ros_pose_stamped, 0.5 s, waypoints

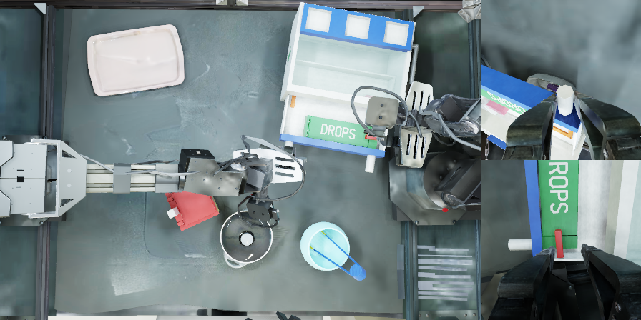R 103 -311 138, 5 25 -97, 99 -16 0, 27. L 63 -126 79, 25 -52 -82, 15 85 -50, 13. Camera 1 -1 861, 6 -3 -100, 0 -100 3
right_pose: {position: {x: 0.1033, y: -0.3108, z: 0.1384}, orientation: {x: -0.755, y: -0.643, z: -0.099, w: 0.081}}
right_gripper: {position: 0.0270}
left_pose: {position: {x: 0.0633, y: -0.1260, z: 0.0785}, orientation: {x: 0.041, y: 0.952, z: -0.267, w: 0.144}}
left_gripper: {position: 0.0132}

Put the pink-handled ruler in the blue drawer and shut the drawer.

right_pose: {position: {x: 0.1037, y: -0.3112, z: 0.1375}, orientation: {x: -0.756, y: -0.642, z: -0.097, w: 0.081}}
right_gripper: {position: 0.0273}
left_pose: {position: {x: 0.1369, y: -0.1394, z: 0.0737}, orientation: {x: 0.031, y: 0.952, z: -0.267, w: 0.147}}
left_gripper: {position: 0.0000}
